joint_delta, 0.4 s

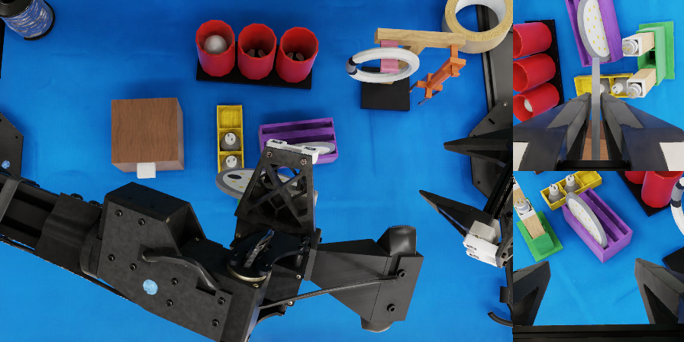R joints 53 -33 46 -56 78 98, -55 -215 245, 43 70 -57, 85 -52 0, 60. L joints -21 26 -37 28 93 -6, -92 -35 271, 40 -28 -87, -88 14 -45, 5. Camera -145 21 757, 17 -4 -98, -1 -100 4

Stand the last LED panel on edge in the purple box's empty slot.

R500500500500500500501 L728412646265190526495
